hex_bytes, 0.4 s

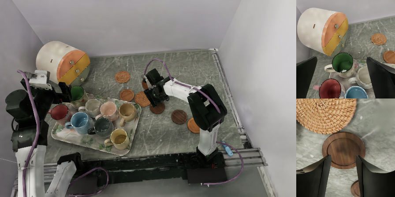R 32 867 475, -22 93 30, 82 1 57, 45. L -382 567 397, 2 14 99, 99 14 -4, 92. Camera 909, -2 87 50, 100 2 0

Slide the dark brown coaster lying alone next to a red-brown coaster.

7F97F281080080080083680080080080080080001C
